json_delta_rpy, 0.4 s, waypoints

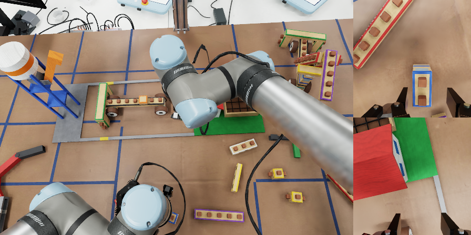R 531 -4 142, 7 -7 -100, -98 20 -8, 51. L 212 61 89, 0 0 -100, 93 -36 0, 52. Camera 192 -19 828, 41 5 -91, 0 -100 -5

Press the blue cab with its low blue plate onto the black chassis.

{"right": {"position": {"x": -75.0, "y": -155.8, "z": 4.8}, "rotation": {"roll": 10.2, "pitch": -4.3, "yaw": -12.7}}, "left": {"position": {"x": -8.0, "y": -8.0, "z": -4.2}, "rotation": {"roll": 0.1, "pitch": 0.1, "yaw": 0.0}}}
